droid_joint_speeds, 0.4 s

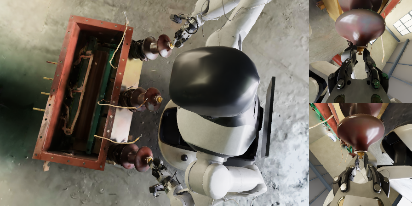R joints -19 25 -32 -106 69 -17 40, 188 -399 864, 53 60 -59, -65 -15 -74, 16. L joints 134 -95 -120 -118 -17 23 -65, 192 248 863, 69 -59 -41, 65 26 72, 16. Camera 198 162 2134, 3 -17 -99, -98 -18 0

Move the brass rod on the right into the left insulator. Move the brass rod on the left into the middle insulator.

[-0.03, 0.11, 0.06, -0.08, -0.05, 0.03, 0.03, 1.00, 0.07, 0.02, -0.04, -0.05, -0.04, 0.01, -0.07, 1.00]
